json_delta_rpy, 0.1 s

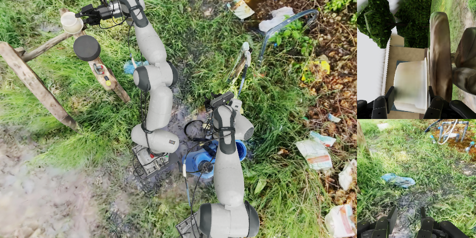R 375 330 555, 3 85 -53, 100 -3 0, 40. L -20 1012 726, -98 21 2, 0 8 -100, 54. Camera -28 3 1780, 15 24 -96, 85 -53 0

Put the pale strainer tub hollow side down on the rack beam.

{"left": {"position": {"x": -0.1, "y": -0.1, "z": -1.8}, "grip": 0.16}}
